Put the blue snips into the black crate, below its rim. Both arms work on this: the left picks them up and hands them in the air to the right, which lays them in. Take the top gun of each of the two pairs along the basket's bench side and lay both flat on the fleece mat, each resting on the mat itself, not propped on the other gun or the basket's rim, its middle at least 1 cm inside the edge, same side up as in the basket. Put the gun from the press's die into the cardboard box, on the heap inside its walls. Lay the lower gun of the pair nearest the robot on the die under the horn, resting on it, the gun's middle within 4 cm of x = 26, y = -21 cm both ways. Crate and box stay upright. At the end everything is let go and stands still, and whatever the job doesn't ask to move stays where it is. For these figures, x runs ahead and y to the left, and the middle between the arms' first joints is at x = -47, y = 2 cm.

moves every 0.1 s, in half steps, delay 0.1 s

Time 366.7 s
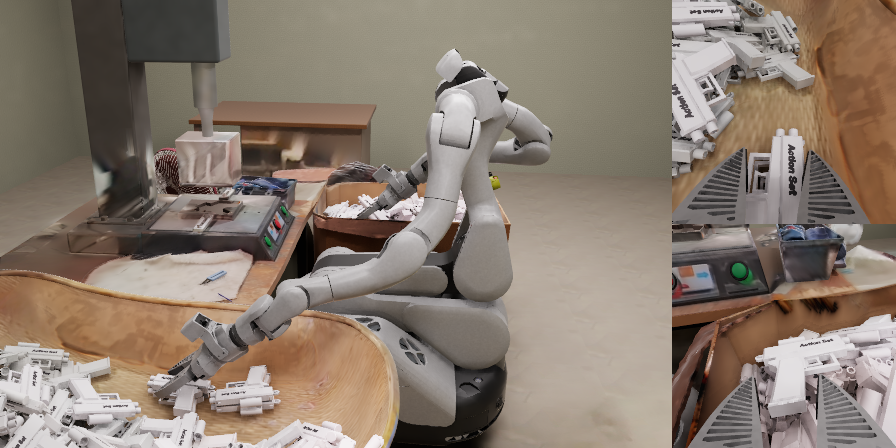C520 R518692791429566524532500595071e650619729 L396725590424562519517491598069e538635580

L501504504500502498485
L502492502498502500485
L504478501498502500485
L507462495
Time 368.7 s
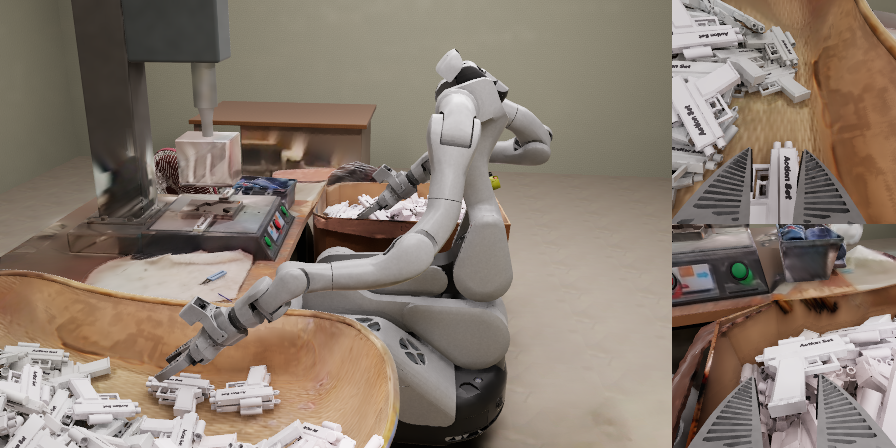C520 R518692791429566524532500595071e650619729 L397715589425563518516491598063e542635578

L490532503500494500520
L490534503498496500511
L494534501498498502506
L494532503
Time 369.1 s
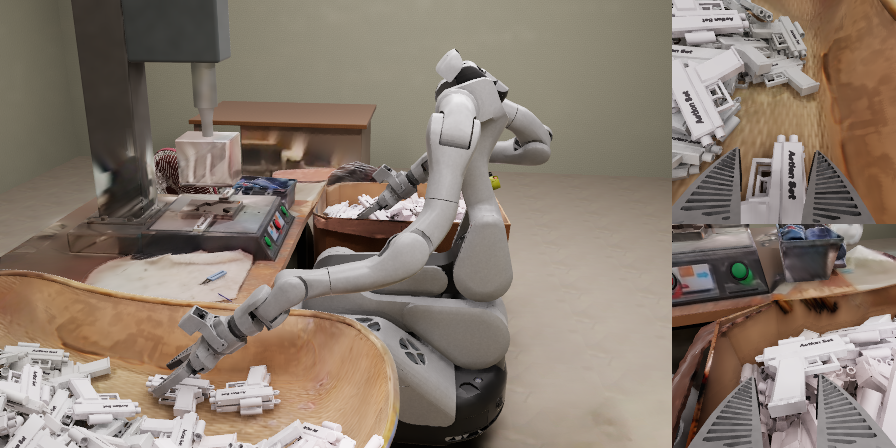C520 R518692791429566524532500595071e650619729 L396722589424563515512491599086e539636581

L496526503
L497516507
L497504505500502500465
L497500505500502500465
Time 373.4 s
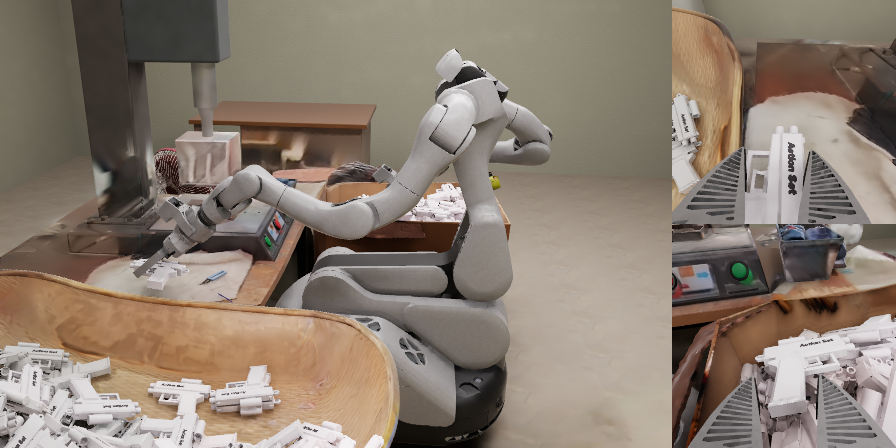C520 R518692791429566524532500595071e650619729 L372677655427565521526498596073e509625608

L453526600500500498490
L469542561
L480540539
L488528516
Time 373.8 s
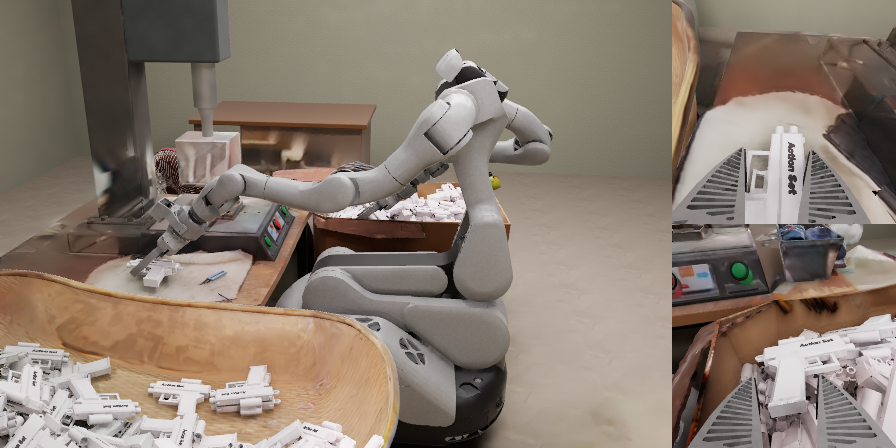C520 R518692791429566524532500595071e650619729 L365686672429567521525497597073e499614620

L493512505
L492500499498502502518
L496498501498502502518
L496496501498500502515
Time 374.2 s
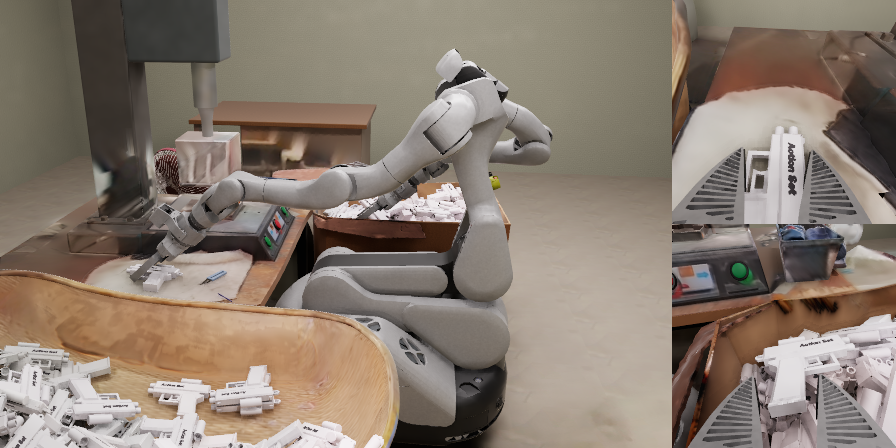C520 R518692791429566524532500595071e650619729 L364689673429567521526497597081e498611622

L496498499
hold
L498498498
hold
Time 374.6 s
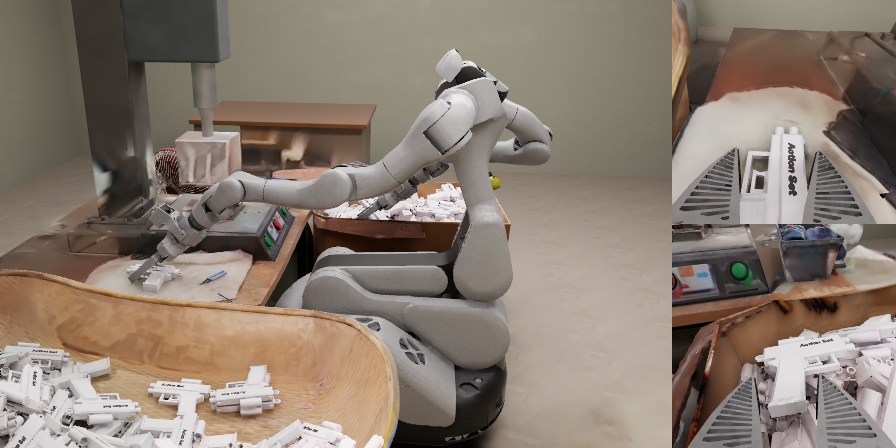C520 R518692791429566524532500595071e650619729 L363689673429567521526497597088e498611622

hold
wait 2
R502492500 L504486499
R506482499 L508470499
R514462500 L523456494498508498500
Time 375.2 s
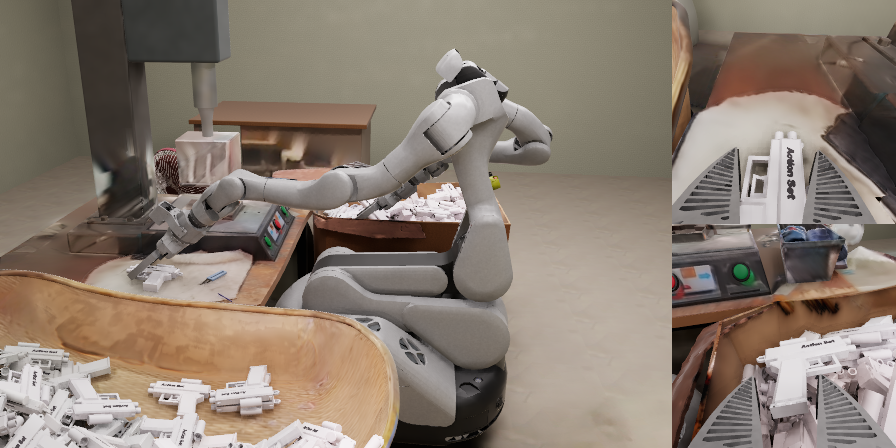C520 R517691790429566524532500595071e650618729 L363686674428566521526498597088e499612621

R520448499 L537448492495516497500
R512438488500494502500 L555468488493532493494
R505432479501490506500 L566488484489546492494
R485434468502484510493 L568500469484552490490
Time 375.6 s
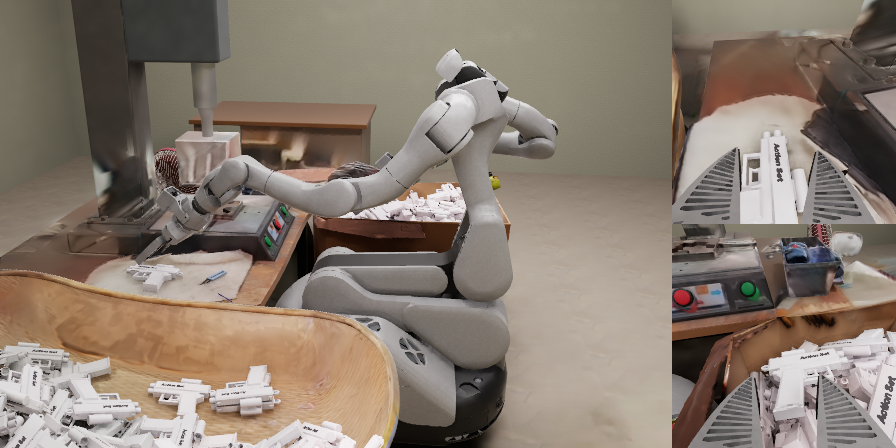C520 R519680789427565522529500596071e653614728 L372677675434569531544501590085e500614613

R467434458502480514493 L568502467484556490494
R454434450503474518489 L563494464487556492491
R447434447503470520494 L560488469487556494494
R453442457505474517493 L559486473487556496491
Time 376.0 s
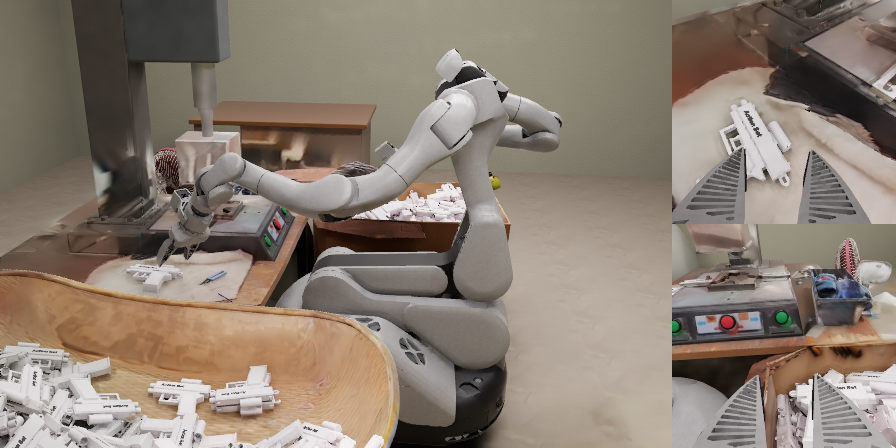C520 R512666778418556510513502599059e655610730 L389679672457577547577504563072e498605598

R458450462504478514495 L556484471487556496494
R470464474503484510500 L559486473487556494492
R478474485503490508500 L558484479487558494494
R490486498501496504500 L556484483489556496492
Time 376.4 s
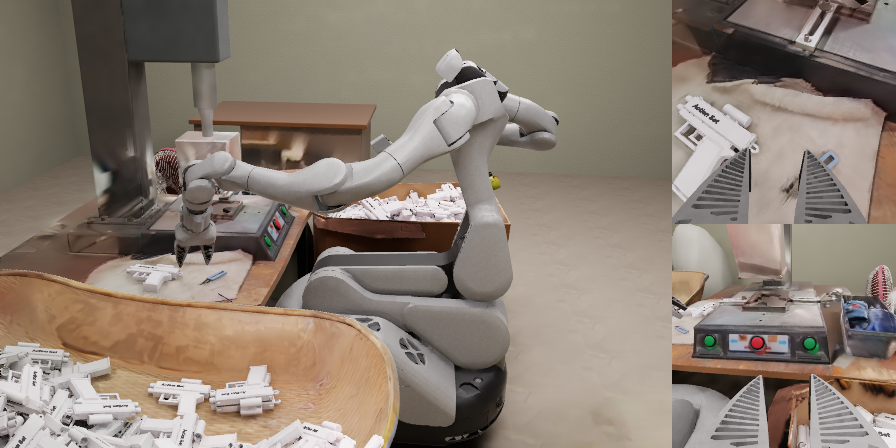C520 R504658771413549499499501600052e655611734 L403680668484584552597504525060e494593594

R496494503 L555484488489554496495
R499498504e505492507 L542488494491540497495e477440536
Re505490507 L520478501498526498500
L498476498500510502500
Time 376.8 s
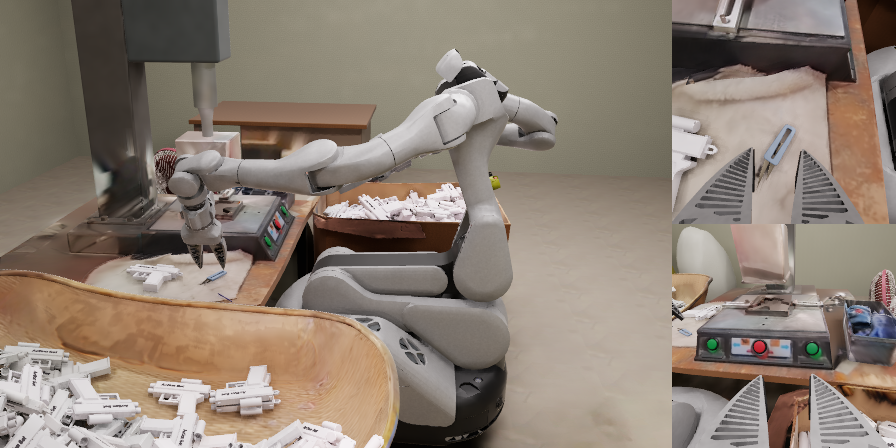C520 R503657770412548498498501600052e654611735 L415680666504588547600500491052e490583599

L494482503
L501492504
L500494502
L501496504
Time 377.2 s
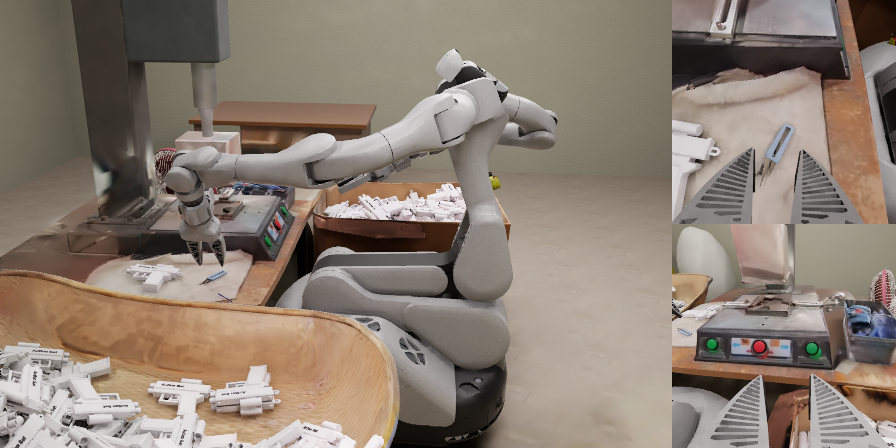C520 R503657770412548498498501600052e655610736 L415678666505588547599501488051e489580600

L499496504e497494507
Le497494509
L496496499
hold
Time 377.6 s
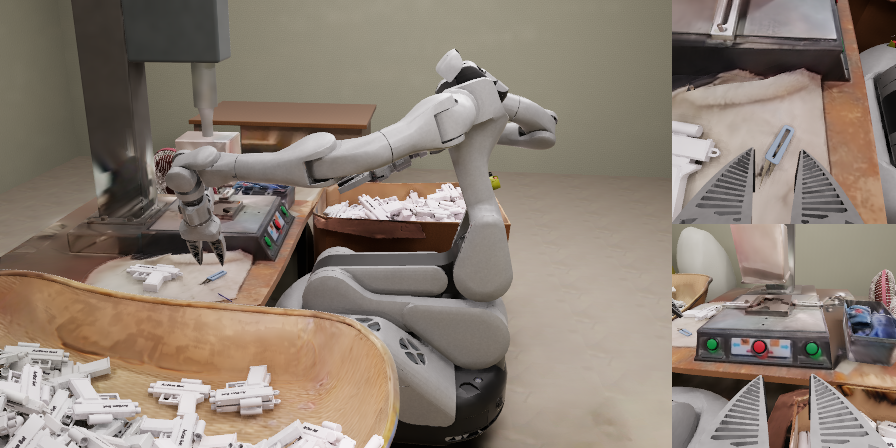C520 R503657770412548498498501600052e655610736 L415678666505588547599501488051e489579601

hold
hold
L501510506
L502520510
L505538519500498498500
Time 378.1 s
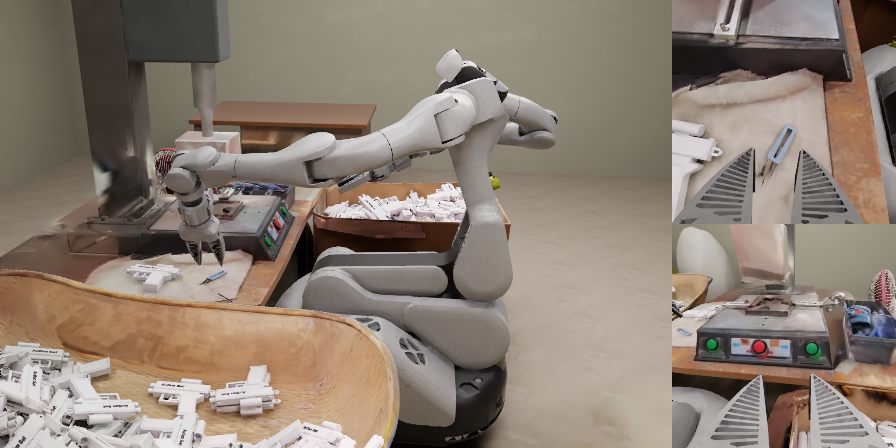C520 R503657770412548498498501600052e655610736 L414679666504588548599501489051e489580602

L506552525
L507550521e495506535
L506540513
L497518507
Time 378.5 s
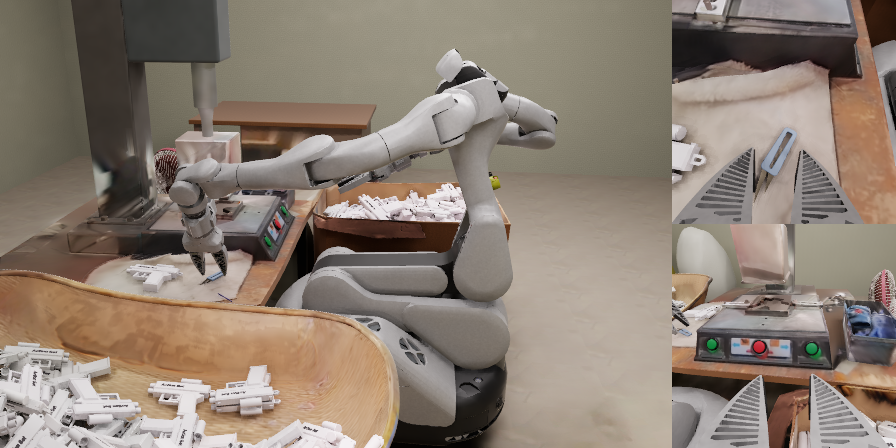C520 R503657770412548498498501600052e655610736 L415688670505588547600500490051e488582607

L501512506
L503508504500500500460
L502506502498500500460
L502504502498500500476
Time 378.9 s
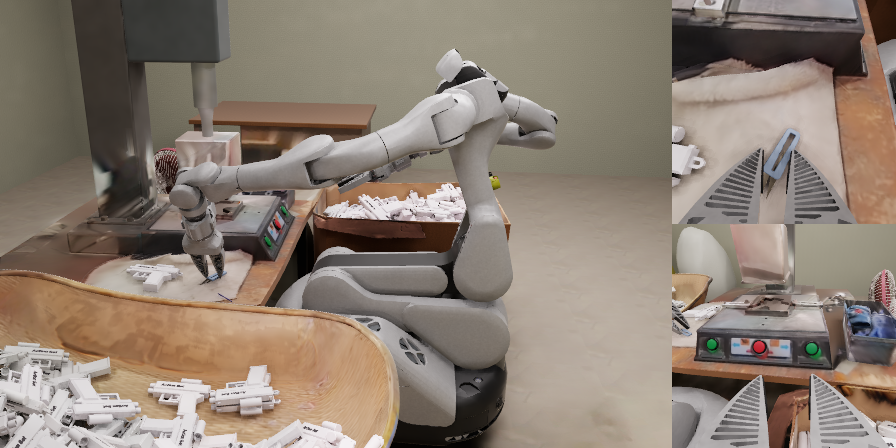C520 R503657770412548498498501600052e655610736 L414689671504588548599501490026e488582610

L502504498500500500487
L501504496500500500487
L502504498500500498487
Le499494506
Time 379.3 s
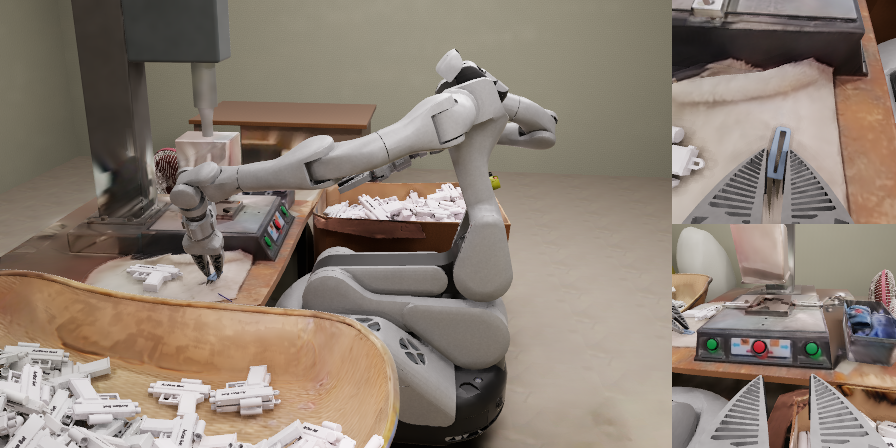C520 R503657770412548498498501600052e655610736 L414690671504588548600501490021e488583609

Le500494498
Le501494492
Le501494492
L502490500e501496482
L502480500e502490473
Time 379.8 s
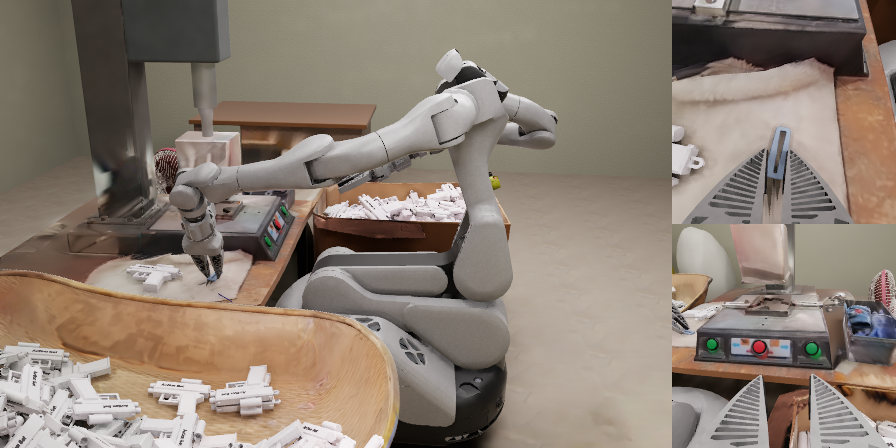C520 R503657770412548498498501600052e655610736 L414689671505588548600500490021e487582610

L504464497
L501446496
L499452496
L500464498e500468484
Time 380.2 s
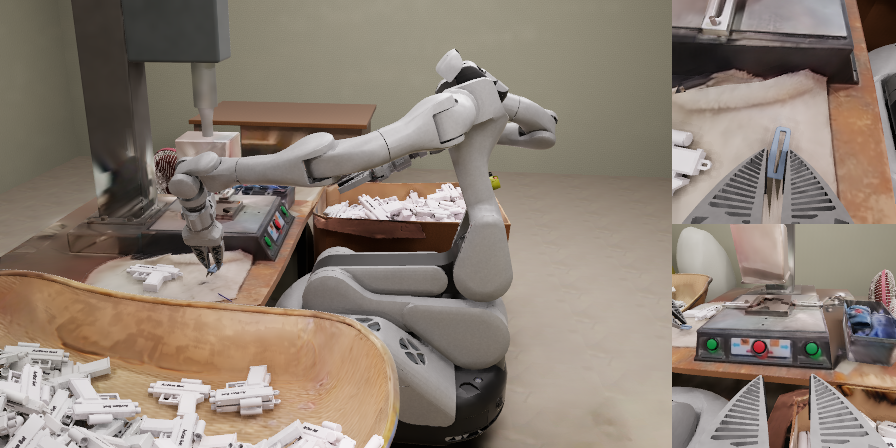C520 R503657770412548498498501600052e655610736 L415683671505588547599500490021e488580606

L500480502e499476492
L490484498
L496494501
hold
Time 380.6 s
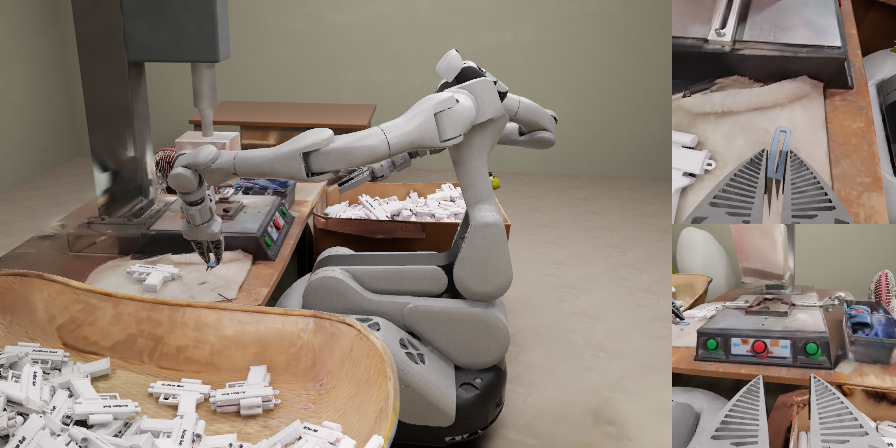C520 R503657770412548498498501600052e655610736 L415679671505588547599500490021e488577604

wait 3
R484498486504492501500 L503492508501500504490
R467496471509484505500 L506486515501502508490
R430492440517468507500 L517476532504506514490
R404490413524456509500 L526468549507508517490
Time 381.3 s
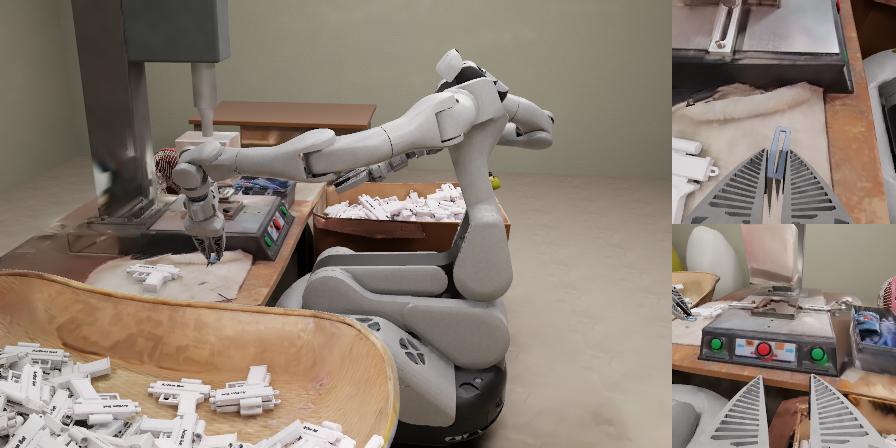C520 R499656767412547493490496599052e652612741 L416677674501588548599505488021e489576599

R388486402526450510500 L536458563507510521490e520486442
R386486400528450510500 L539452571508512525490e518486449
R382484401530448512500 L539446573508514527490
R382482403530448512500 L540446575510514527490
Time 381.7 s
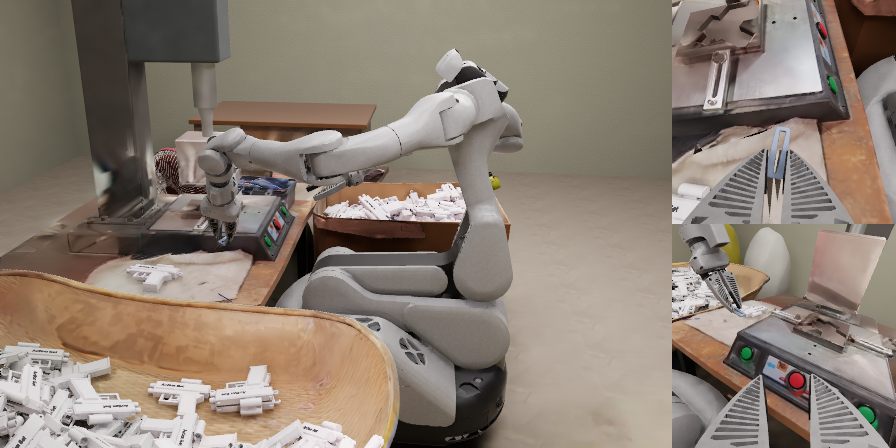C520 R478655747415544471459478588052e635620763 L422667688491584553596522482021e492575589

R381478407530448512500 L536456565508512523490
R381476409530448514500 L531464556507510521490
R380472417531450516500 L520474539504506516490
R379464425531454516500 L516486524501504508490
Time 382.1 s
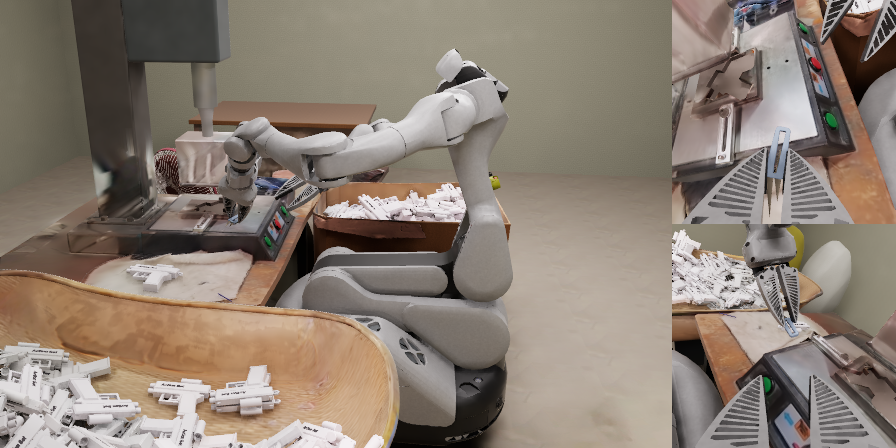C520 R458656725428547449432462562052e604621784 L428657701482578559589539476021e494575584

R398456453525466516500 L506494511
R412454469520474515500e384514493 Le502510498
R442454489510488513500e436514490 Le504510497
R475472494501498506500 L508508499
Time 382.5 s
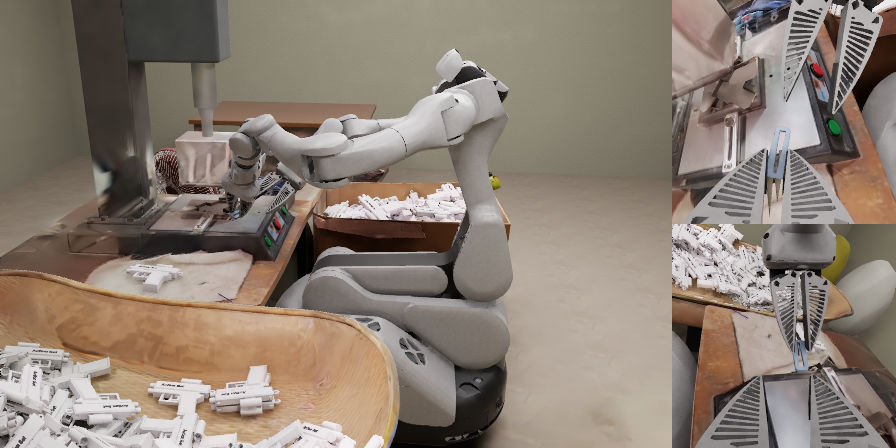C520 R442653716437551441423450539052e579619789 L428655703480577560587542476021e495575584

R497498496 L506506499
R502504498 L504504499
R502506498
R502506498
hold
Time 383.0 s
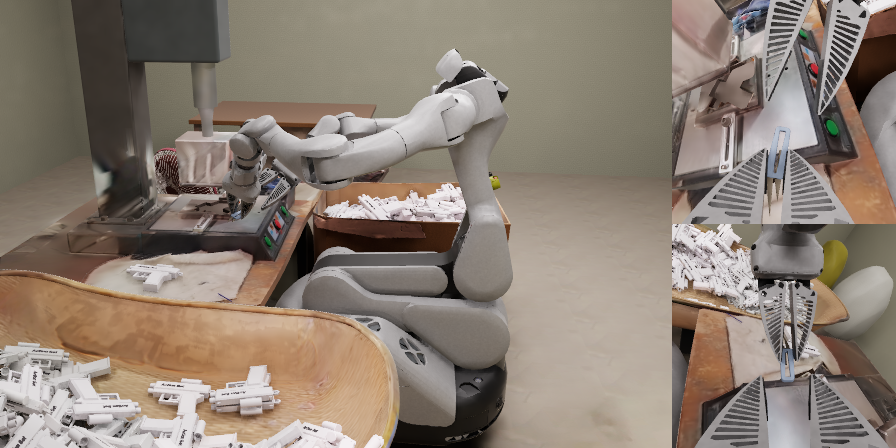C520 R441651715436550441424448539052e577620788 L429656704480578560588541475021e495576584

hold
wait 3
R495504495
R489510492
R476518486500500498492
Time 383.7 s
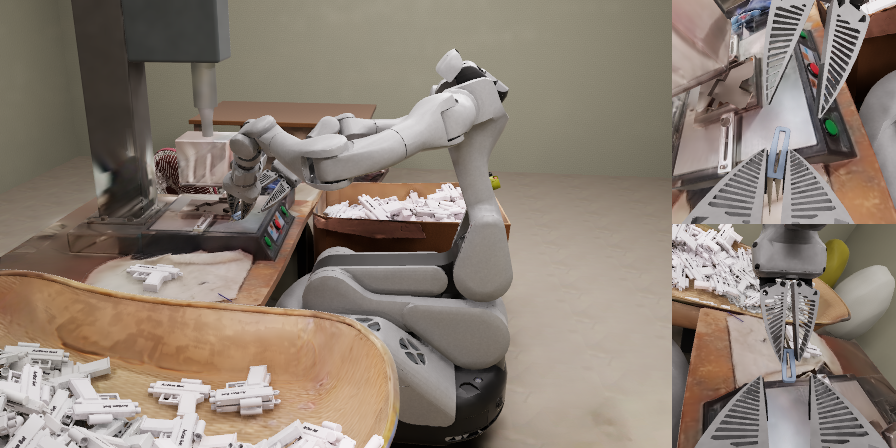C520 R440652714437550441423448539052e575621787 L429656703480578560588541475021e495576584

R465524481502500498492
R462514479502500500495
R465508483
R476504489
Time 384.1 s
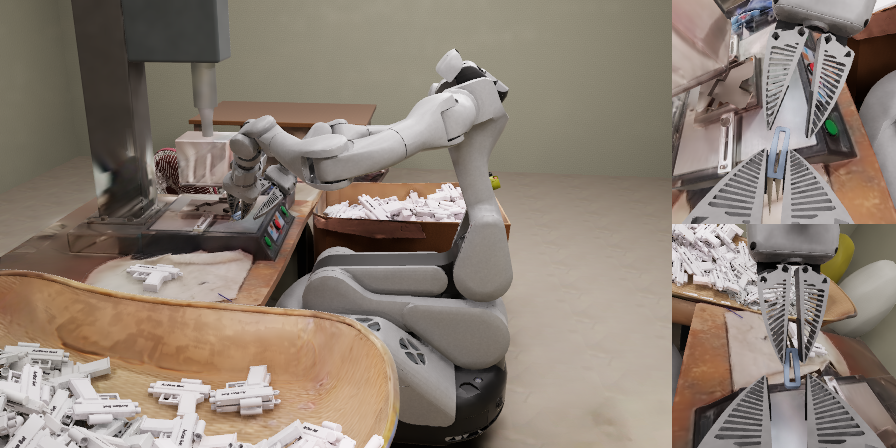C520 R435658710438552442422449537043e570624784 L429656703480578560588541475021e495576584

R485502494
R494500499500502500465
R498500500500502500465
R498498500500500500486
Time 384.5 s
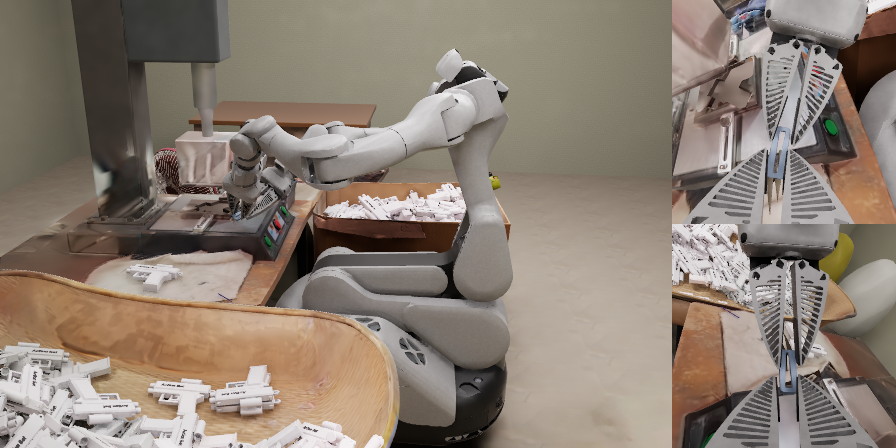C520 R433659709437552442423449538020e567626782 L429656703480578560588541475021e495576584

R500498500498500500491
R500498500498500500491
R500498500500500500491
hold
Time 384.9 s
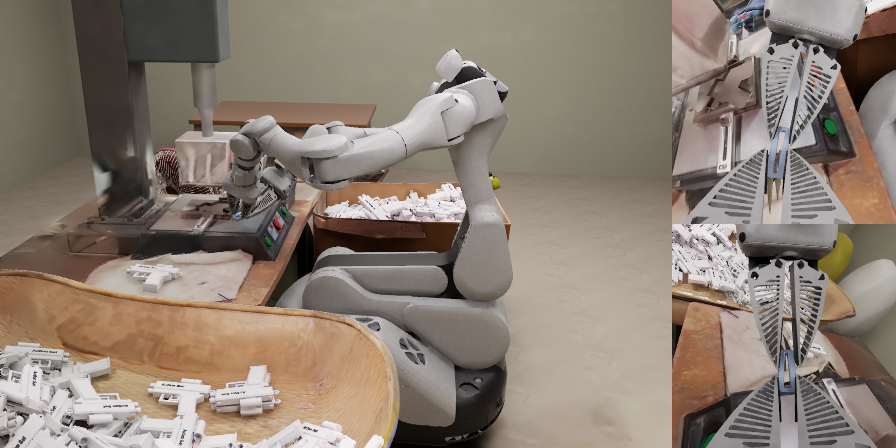C520 R433659709437552442423449538018e567626782 L429656703481578560588541475021e495576584

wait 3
L498498500502500500525
L498498500502500500525
L500500500500500500518
hold
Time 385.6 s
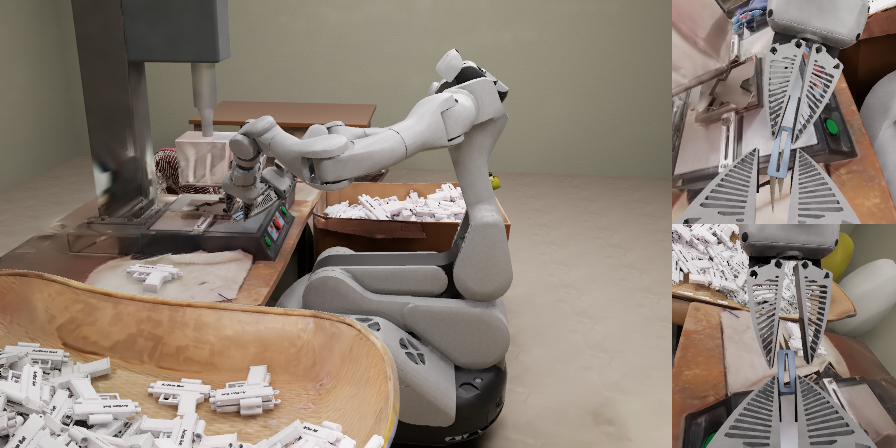C520 R433659709437552442423449538018e567626782 L429656703480578560588541475042e495576584

hold
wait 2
R505496503 L505490491
R509492509 L506480485
R518492526498504500490 L505474467506490499500
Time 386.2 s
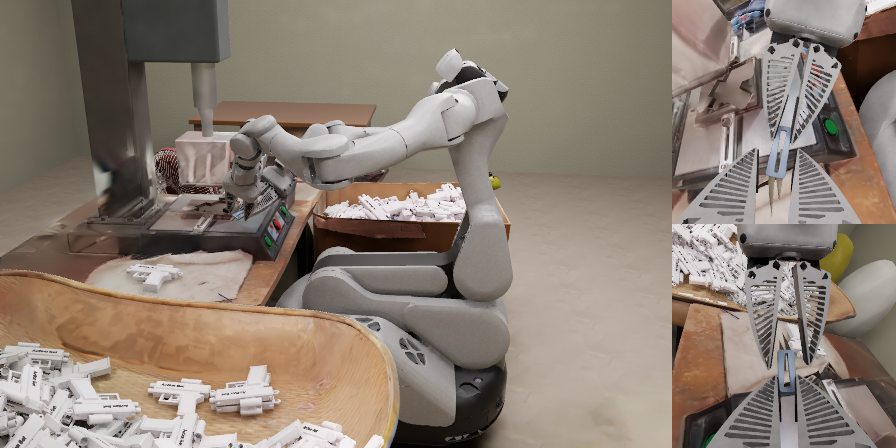C520 R433657709437552442423449538018e568625783 L430655703480578560587542475043e496576582

R526490539498508498490 L503472455510480498500
R531498558493518497490 L496500444516462498500
R532506578491526495490 L490520445522448499500
R536524590488534490490 L495542440523444494500
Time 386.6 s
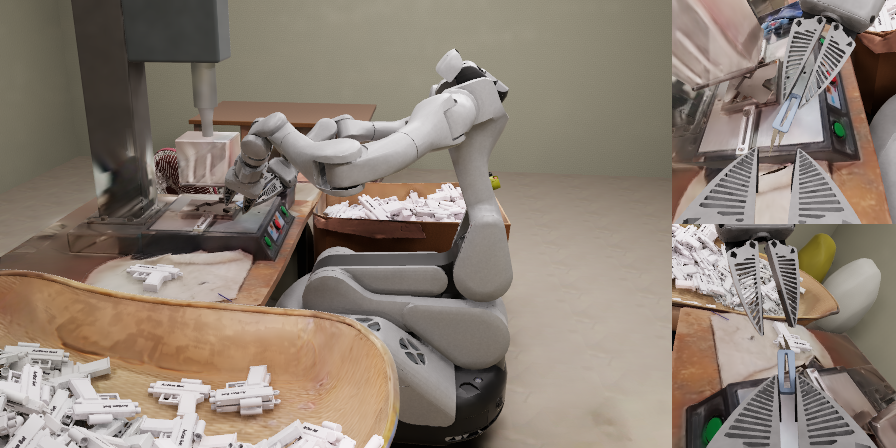C520 R436652719431548446428450548018e576622786 L428649696467570563590544498043e503578573

R535530596486540488490 L497550442523444492500
R537536598484542488490 L498552444523442492500e556580471
R537538596484540488490e572528471 L502552445523444494500e554590482
R535536596482542489490e563536462 L513566450525446490500
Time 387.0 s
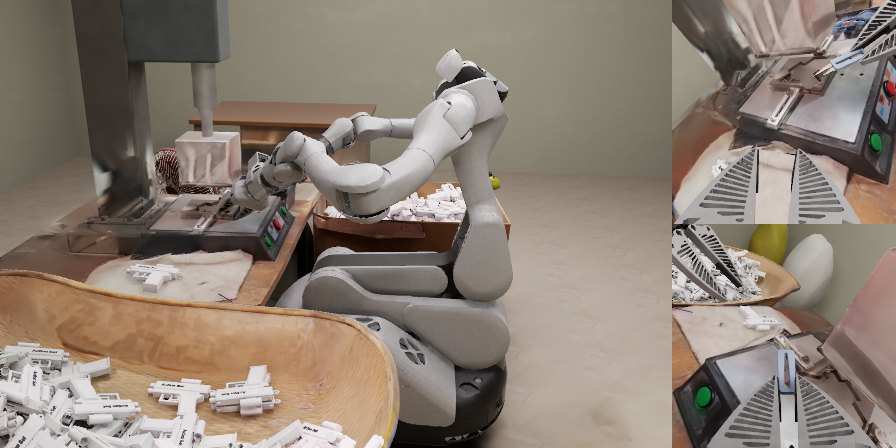C520 R440652740420547463443459571018e591621787 L423651684441558557581540543043e513590565

R531526596482544491490 L509562454525446490500
R529522597483542493490 L504548459527444494500
R527518599483542493490 L502544461530444495500
R526516601483542493490 L502542461530446495500
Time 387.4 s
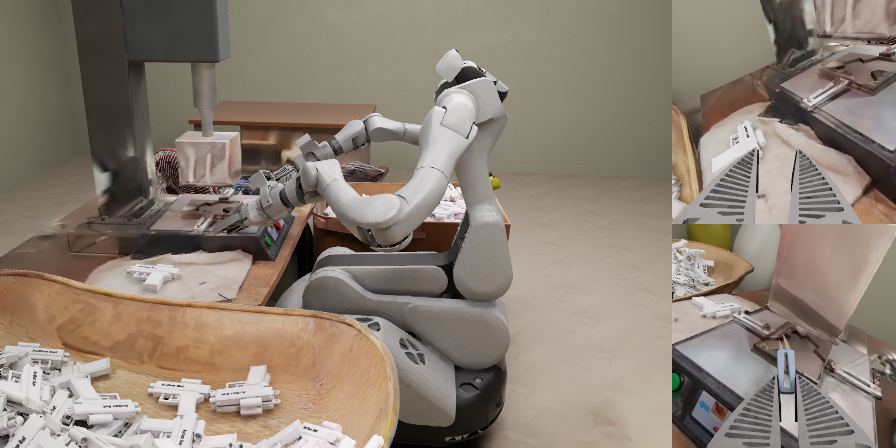C520 R444655761414548483467471590018e600628780 L421659673422550538556527579043e522608566

R525512599483542493490 L500540462529446494500
R524510602483544494490 L498536458529446494500e558612564
R520506602483544494490 L497534454528448496500e568612575
R519504600483544494490 L514544433521464493510
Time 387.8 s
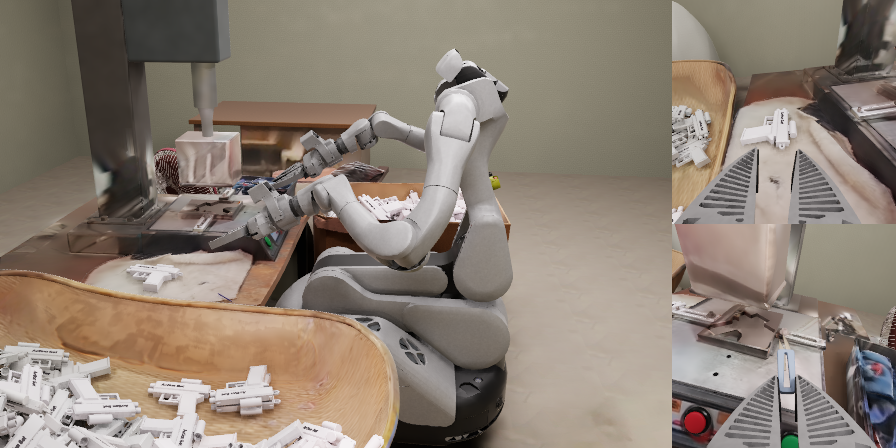C520 R449657783414551504495484599018e599635772 L419664663412545514520509598043e532625573

R518500603483544496490 L517538410513478492510
R515502601483542496490 L518532382505490491517e584500453
R513504599483540494490 L525534371500498490513e598484439
R498508593485532494490 L539548371498502488518
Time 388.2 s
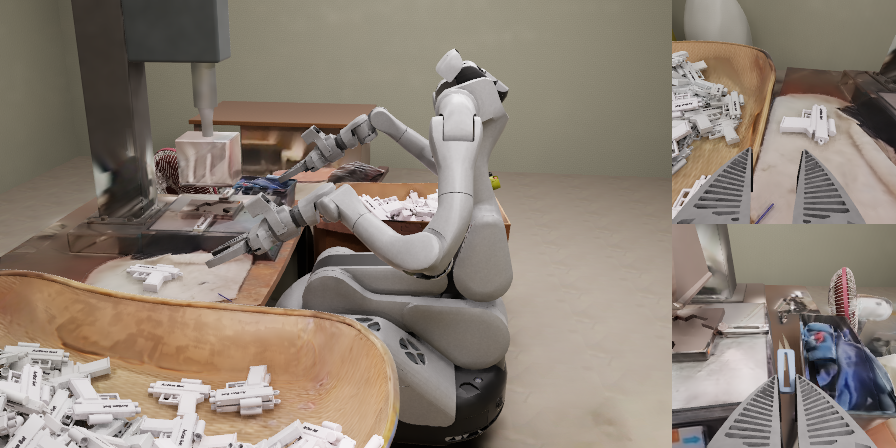C520 R453658805421556524526494596018e588641765 L419668641412548505505499600059e546630570

R483514588487524494490e432486520 L539546373498504488513
R471518575491514493490e454470545 L535542371498502488517
R466520570497508492490 L535546373498502488512e578448454
R471516547499504494490 L546570392500496484511e569472475
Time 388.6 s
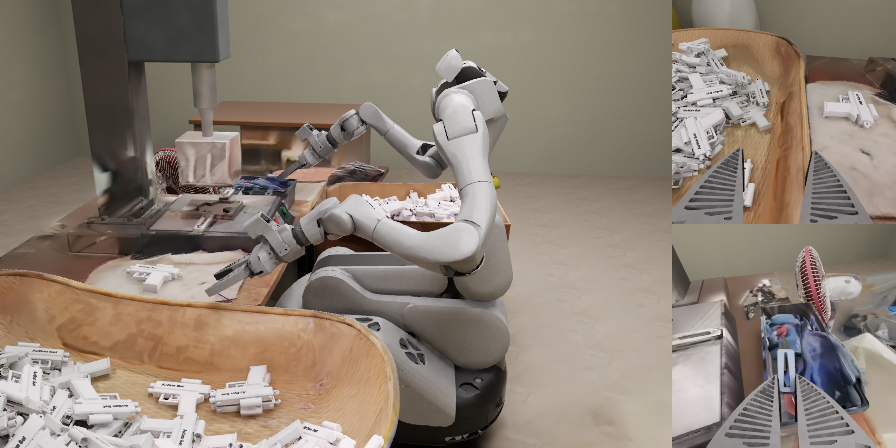C520 R450662821428563530539501592018e576639768 L424673614415552506506499600081e562620557

R479508534e494470539 L561596408501492480506
R489502520e512474537 L568612431505488477500
R502502516 L572622443506482475500
R503506504 L569618449508482474500
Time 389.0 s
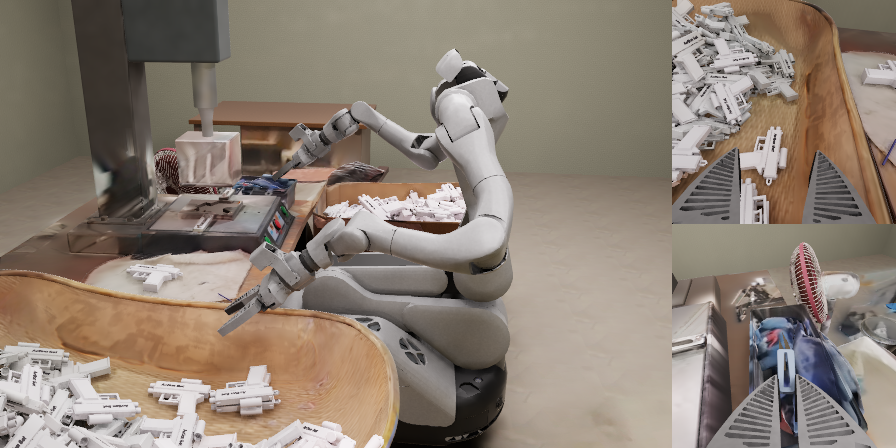C520 R446663826430564531541500591018e574634774 L435691596422563501499498600088e572616554

R502508498e513486518 L567612449509482476500
R500506498e518482524 L551586462505486481500e519522515
R503506508 L537560476504490487500e512520514
R502504500 L517528489501496494500
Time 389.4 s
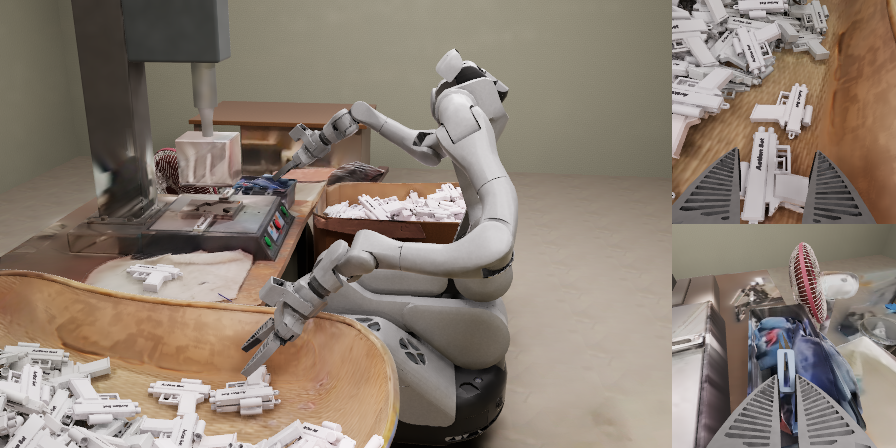C520 R446663826430564531541500591018e576633776 L446710588432574496487494599088e576619557

L506510497
L504504499
L504504499
L502502500
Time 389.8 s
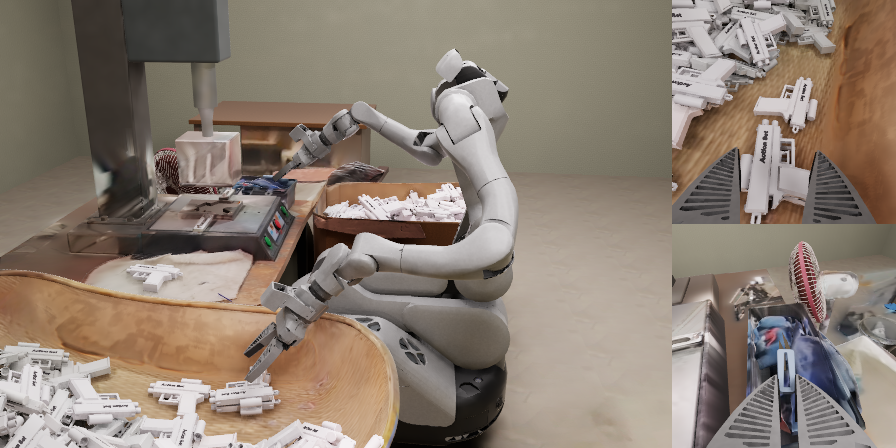C520 R446664826430564531541500591018e577633776 L447712587434575495486494599088e577620557

hold
hold
hold
hold
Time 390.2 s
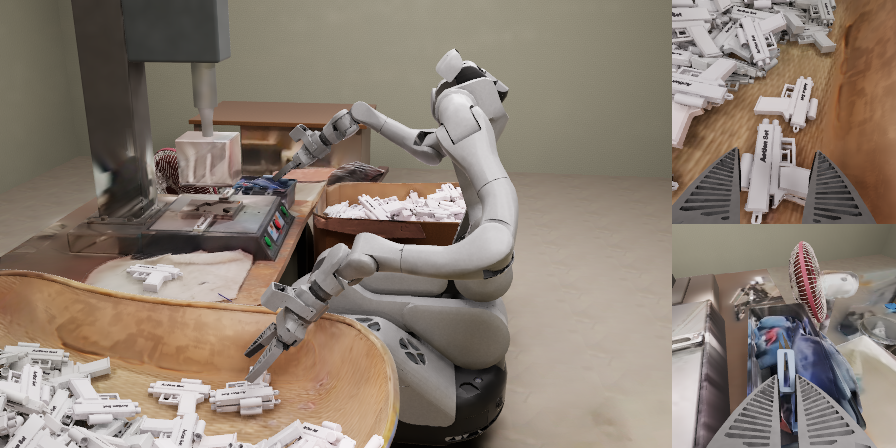C520 R446664826430564531541500591018e577632777 L448712587434575495486494599088e576621558

R500506500 L490508498
R500514502 L477514497
R503524504500500498490e518492511 L452522493497500496500
R505532507e522490511 L434530490495500497500
R505530507 L438528489
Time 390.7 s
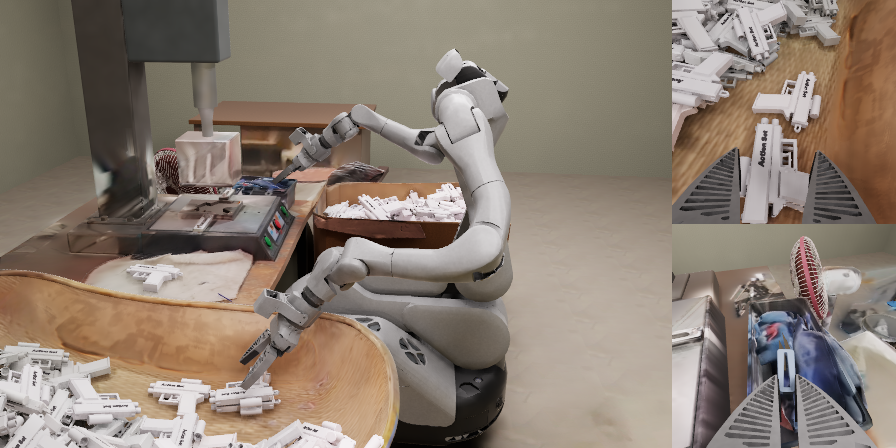C520 R446667826430565531540500591018e579632777 L443718586436577495486496599088e571622559

R505528503 L452528491498500500500
R503518506 L469532495
R503512504 L479532497
R501504504 L488524500
